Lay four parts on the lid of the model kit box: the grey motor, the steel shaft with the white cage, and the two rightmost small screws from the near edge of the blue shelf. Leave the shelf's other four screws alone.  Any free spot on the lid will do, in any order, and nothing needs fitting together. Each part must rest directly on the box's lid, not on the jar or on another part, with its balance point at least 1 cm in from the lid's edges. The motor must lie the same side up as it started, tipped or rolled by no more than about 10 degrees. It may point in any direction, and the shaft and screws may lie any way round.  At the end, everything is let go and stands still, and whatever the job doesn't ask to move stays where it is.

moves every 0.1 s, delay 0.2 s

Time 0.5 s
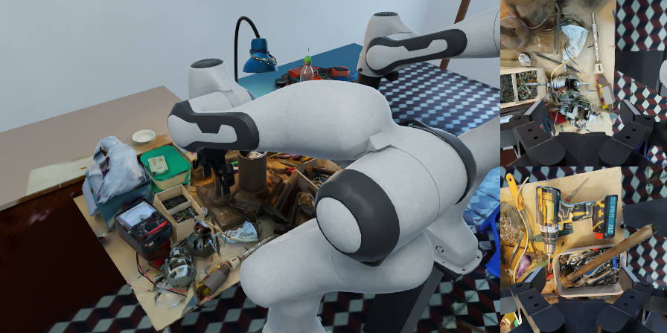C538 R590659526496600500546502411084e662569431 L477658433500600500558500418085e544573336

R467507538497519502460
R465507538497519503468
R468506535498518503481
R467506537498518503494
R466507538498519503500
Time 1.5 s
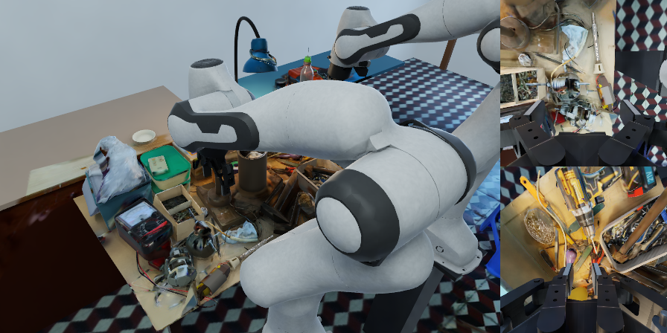C538 R568660548488599503504503400023e644564453 L477658433500600500558500418085e544573336

R464508539498519504500
R467507535498518504500
R465507537498518504500
R464508539498519504500
R467508537498517503500
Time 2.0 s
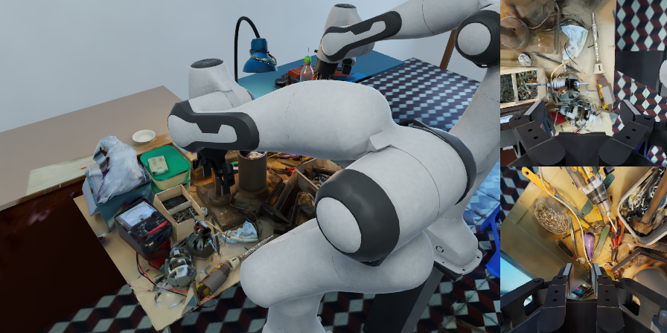C538 R558660560484599506481503402023e637566464 L477658433500600500558500418085e544573336

R464511536498515503500
R462514536499512502500
R461515534499511501500
R459518531499507500500
R460519528500504499500
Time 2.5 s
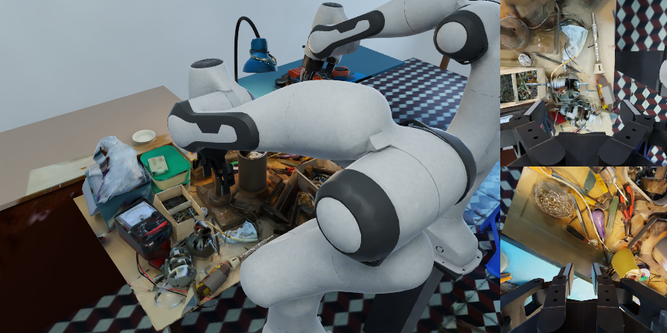C538 R546661571480598508463500407023e630569475 L477658433500600500558500418085e544573336

R463519524
R468518520
R475515517
R482514514
R486514512
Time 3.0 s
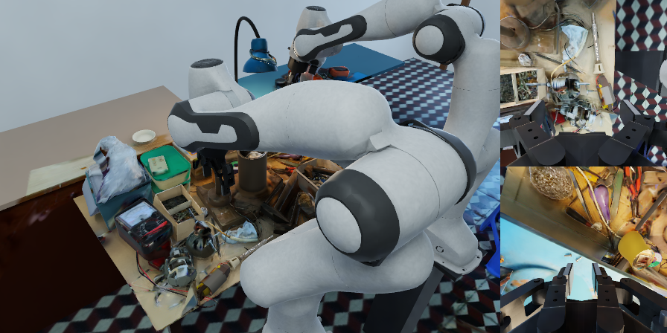C538 R534666577480598508459499409023e622574484 L477658433500600500558500418085e544573336

R489514510
R490514508
R490515508
R490515508
R490515508
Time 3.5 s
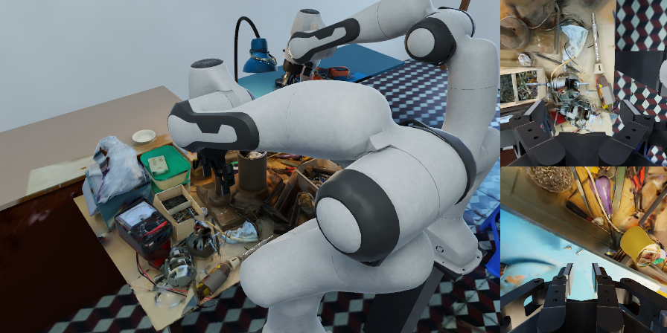C538 R531669579480598508459499409023e619577488 L477658433500600500558500418085e544573336

R492513508
R493510507
R495508507
R495506506
R496506505
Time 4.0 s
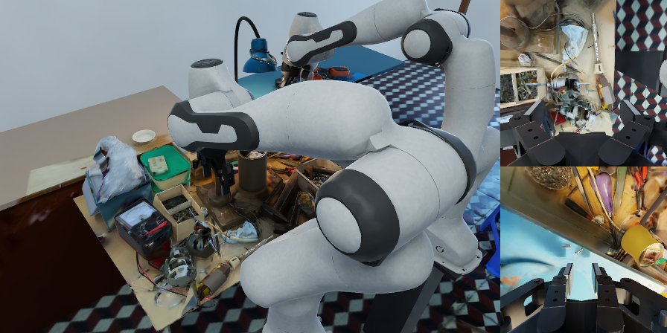C538 R529671580480598508459499409023e618578489 L477658433500600500558500418085e544573336

R496506505
R496506504
R497505504
R498503503
hold
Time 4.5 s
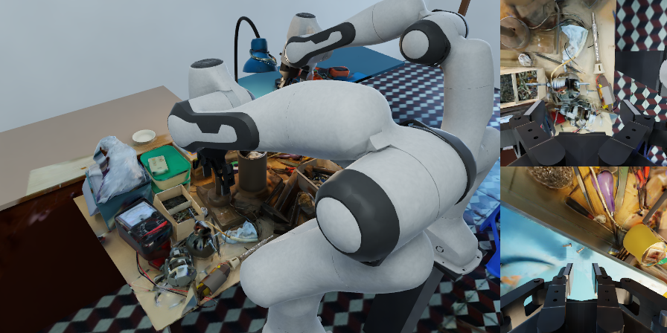C538 R528672581481598508459500409023e617579490 L477658433500600500558500418085e544573336

hold
R501498499
R502498499
R502499498
R502499498
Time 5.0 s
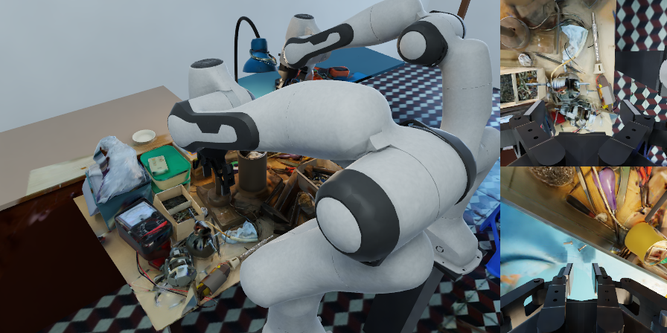C538 R527673582481598509458500409023e616580491 L477658433500600500558500418085e544573336

R502499498
R502499498
R502499498
R502499498
R502499498
R502499498
R502499498
R502499498
R502499498
R502499498
R502499498
R502500498
R502500498
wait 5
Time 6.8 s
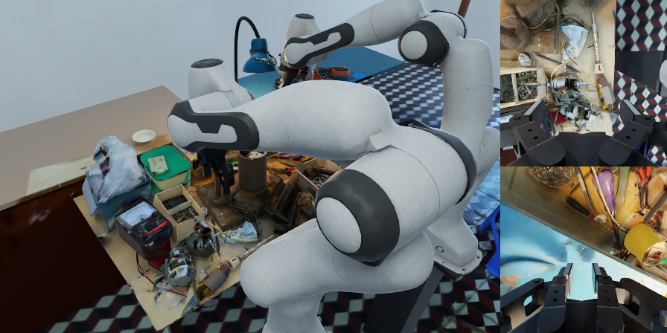C538 R528673581481598509458500409023e617579491 L477658433500600500558500418085e544573336

R501503502
R502505503
R503508504
R502507504
R501507503
R499507503
R499508503
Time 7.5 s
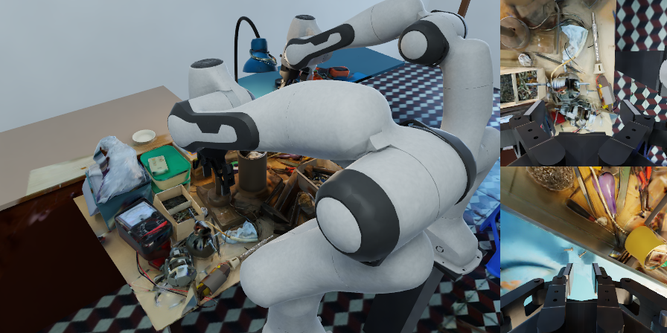C538 R529674581482598508458500409023e617579491 L477658433500600500558500418085e544573336

R499508502
R499509502
R499509502
R499508503
R499508503
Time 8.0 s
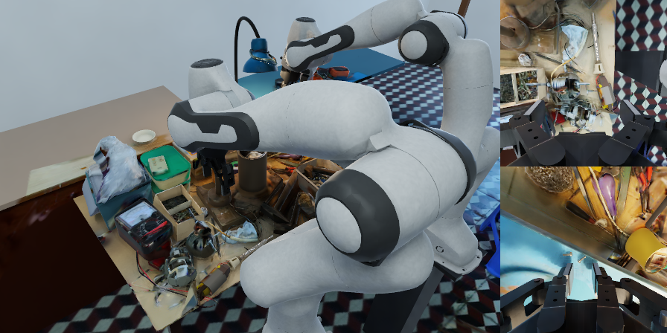C538 R530676581482598508458500409023e617579491 L477658433500600500558500418085e544573336

R498508503
R498508503
R499509503
R500500500500500500500
hold
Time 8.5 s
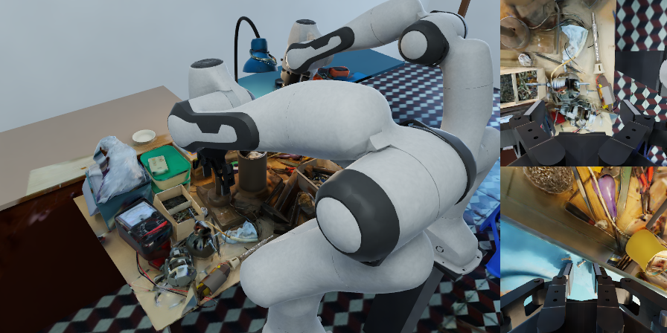C538 R530677580482598508458500409023e617579491 L477658433500600500558500418085e544573336

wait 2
R500500500499505500500
R500500500498510501500
R500500500498512501500
R500500500498511501500
R500500499498507501500
R499500499499504501500
hold
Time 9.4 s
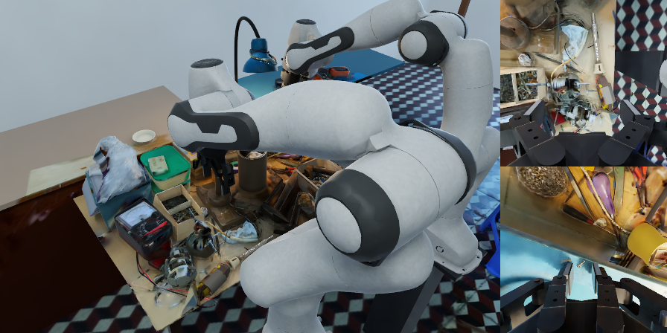C538 R530677581483598509448498415023e617579490 L477658433500600500558500418085e544573336

hold
hold
R499501499499500500477
R499502499499500500477
R499502499499500501478
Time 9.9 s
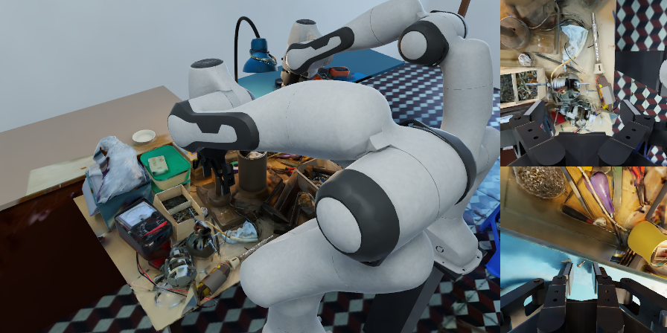C538 R531677581483598509446498416022e617579490 L477658433500600500558500418085e544573336

R499502499499500501493
R498502499
R498502499
R498502499
R499502499
R499500499
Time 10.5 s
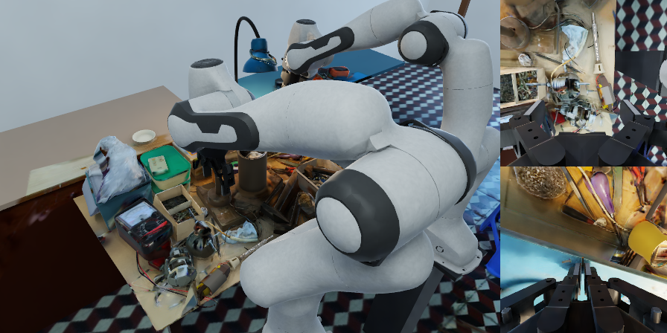C538 R531677581483598509446498416004e617579490 L477658433500600500558500418085e544573336

R499498499
R499493498
R500489498
R505481496
R509475494
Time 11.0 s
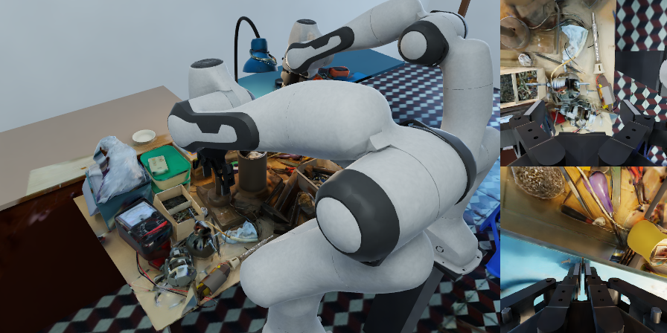C538 R530677581482598508445497416004e617579490 L477658433500600500558500418085e544573336

R509478494
R509484495
R507491497
R505497499
R504499500
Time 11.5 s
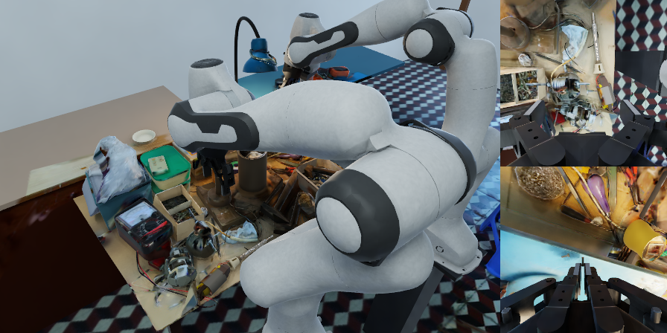C538 R531671579481598509445497417004e619577487 L477658433500600500558500418085e544573336

R504499501
R503498501
R502497502
R501497501
R500497501
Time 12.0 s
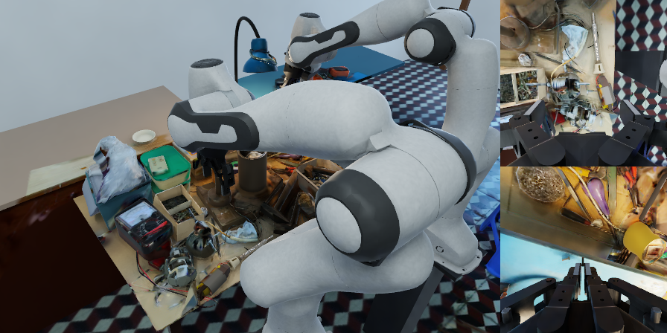C538 R532671579482598508445497416004e619577487 L477658433500600500558500418085e544573336

R500498501
hold
hold
hold
hold
